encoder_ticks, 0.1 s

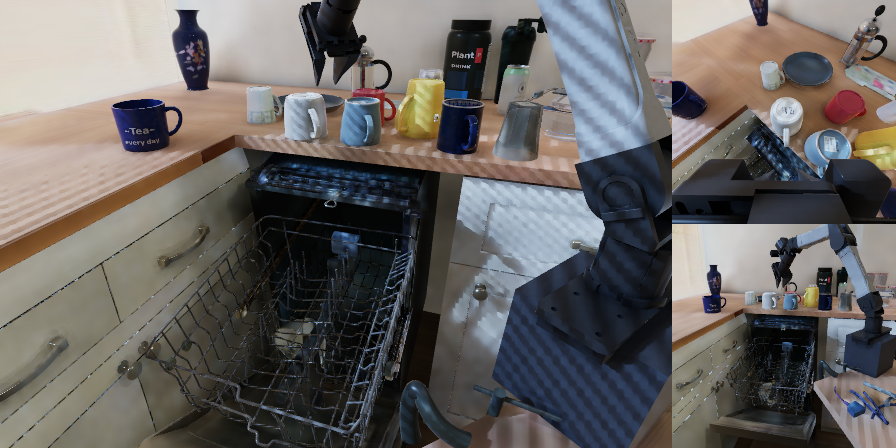R joints 1 123 110 -33 9 8, 553 -10 144, 70 -15 -70, -19 -98 2, 34. Camera -104 424 261, 72 -50 -47, -57 -82 0
2061,3444,3302,1672,2154,2139,34

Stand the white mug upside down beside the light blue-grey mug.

2063,3438,3281,1673,2166,2154,34
